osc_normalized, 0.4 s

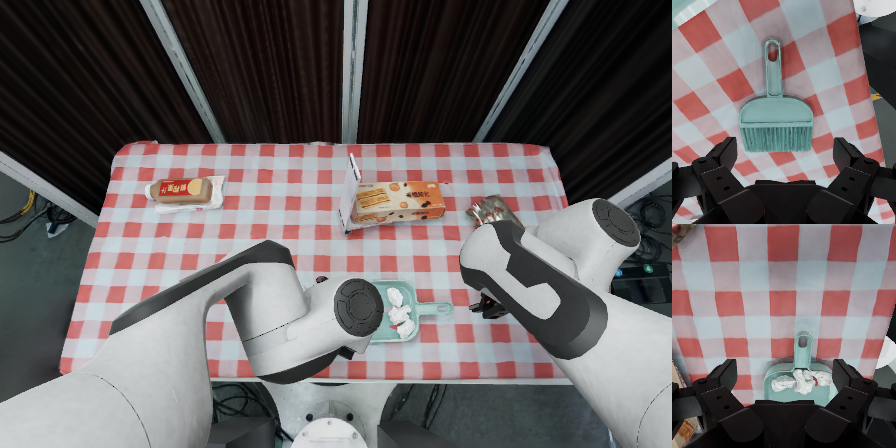R 380 -306 140, 0 23 -97, -100 -4 0, 85. L 315 30 120, 12 30 -95, -92 40 1, 85. Camera 188 -44 886, 39 1 -92, 3 -100 0

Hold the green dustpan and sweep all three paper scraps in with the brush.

[0.000, 0.000, 0.002, 0.000, 0.000, 0.000, -1.00, 0.001, 0.005, 0.006, 0.001, -0.003, -0.001, -1.00]
